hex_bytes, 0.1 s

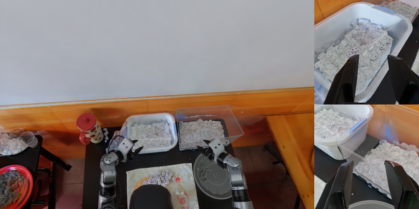R 215 900 302, -58 46 68, 76 1 64, 36. L -77 914 305, 70 41 58, 64 -1 -77, 35. Camera 1076, 1 87 49, 100 -1 0

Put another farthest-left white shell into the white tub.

done
